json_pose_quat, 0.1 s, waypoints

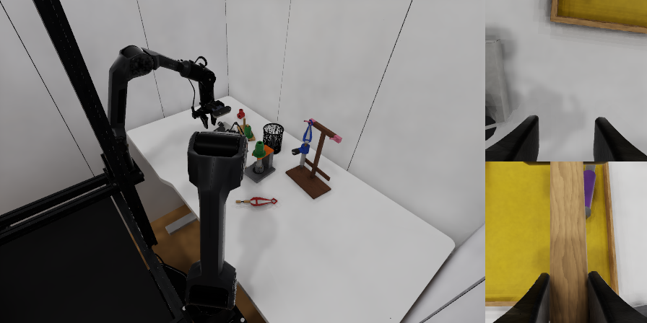R 295 72 101, 26 63 -73, 95 -5 29, 22. L 376 312 80, 2 4 -100, -100 -3 -2, 31. Camera -83 -512 696, 46 59 -67, 79 -61 0
{"right": {"position": [0.295, 0.072, 0.101], "rotation": [0.130, -0.641, -0.676, -0.340], "gripper": 0.022}, "left": {"position": [0.376, 0.312, 0.080], "rotation": [0.019, -0.719, 0.695, 0.007], "gripper": 0.031}}

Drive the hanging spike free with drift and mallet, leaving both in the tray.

{"right": {"position": [0.283, 0.093, 0.080], "rotation": [0.205, -0.639, -0.682, -0.291], "gripper": 0.000}, "left": {"rotation": [0.019, -0.716, 0.698, 0.009]}}
